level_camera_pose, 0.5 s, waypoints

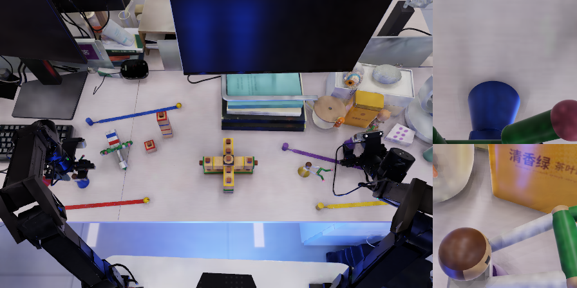R 434 924 427, -16 51 85, 98 0 18, 59. L -463 896 309, 0 100 -10, 100 0 1, 52. Camera 945, -2 90 43, 100 3 0
R609731357484551585598500518059 L384724327500600490600500501052

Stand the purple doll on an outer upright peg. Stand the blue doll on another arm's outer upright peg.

R608731357484550585598500518060 L384725328500600491600500500051
